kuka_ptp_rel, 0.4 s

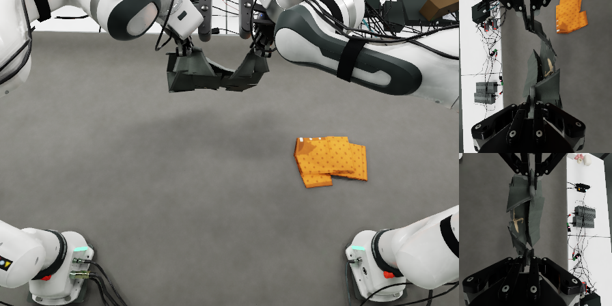R joints 30 7 9 -98 0 125 -53, 530 -89 416, 25 24 -94, 96 2 26, 11. L joints -24 8 -17 -96 7 121 48, 531 96 413, 26 -15 -95, -96 1 -27, 12. Camera -49 4 1023, 39 -3 -92, -1 -100 3

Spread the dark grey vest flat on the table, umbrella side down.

R: PTP_REL {A1 0.54, A2 -1.76, A3 0.85, A4 -8.50, A5 2.48, A6 4.71, A7 0.36}
R: GRIP(0.0)
L: PTP_REL {A1 -0.27, A2 -1.80, A3 -0.86, A4 -8.45, A5 -2.09, A6 4.73, A7 -0.83}
L: GRIP(0.0)
